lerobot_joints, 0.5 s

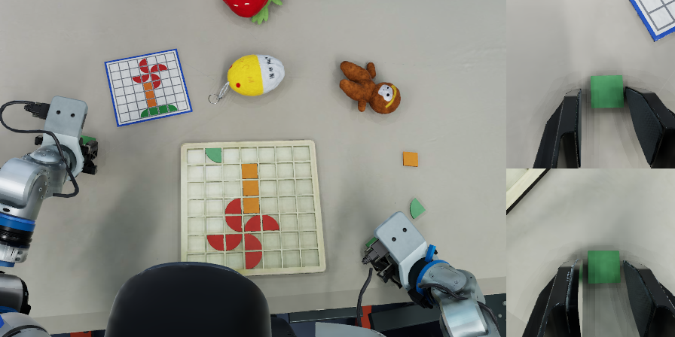R joints 37 -61 -19 -26 31 25 34, 163 -275 12, 56 26 -79, 55 -83 11, 33. L joints -37 49 -14 4 -52 68 10, 375 170 11, 57 -14 -81, -28 -96 -4, 33. Camera 1 1 850, 34 -11 -93, -11 -99 7
{"right_j1.pos": 36.8, "right_j2.pos": -60.6, "right_j3.pos": -18.6, "right_j4.pos": -25.8, "right_j5.pos": 31.3, "right_j6.pos": 25.3, "right_j7.pos": 33.7, "right_grip.pos": 41, "left_j1.pos": -37.2, "left_j2.pos": 49.2, "left_j3.pos": -13.7, "left_j4.pos": 4.4, "left_j5.pos": -52.4, "left_j6.pos": 67.8, "left_j7.pos": 10.2, "left_grip.pos": 40}

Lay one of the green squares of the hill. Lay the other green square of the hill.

{"right_j1.pos": 36.4, "right_j2.pos": -60.3, "right_j3.pos": -18.5, "right_j4.pos": -25.6, "right_j5.pos": 31.0, "right_j6.pos": 25.3, "right_j7.pos": 33.1, "right_grip.pos": 24, "left_j1.pos": -37.9, "left_j2.pos": 49.1, "left_j3.pos": -13.9, "left_j4.pos": 4.9, "left_j5.pos": -52.6, "left_j6.pos": 68.4, "left_j7.pos": 9.8, "left_grip.pos": 24}
